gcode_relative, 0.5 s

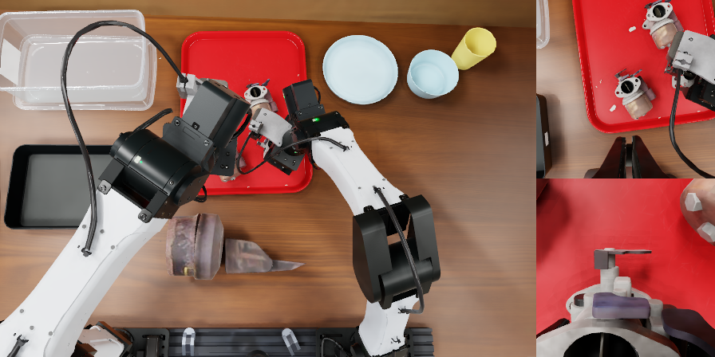R 419 -72 36, 16 28 -95, 89 -46 1, 66. L 353 60 279, 46 -3 -89, -10 -99 -2, 6. Camera 155 -10 877, 22 -4 -97, 0 -100 5

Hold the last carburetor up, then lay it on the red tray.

T1 G91 G1 X0.2 Y0.3 Z0.8 A-0.1 B0.0 C-0.2 S25.6
T2 G91 G1 X0.2 Y-0.6 Z1.3 A-0.1 B-0.4 C-0.1 S0.0
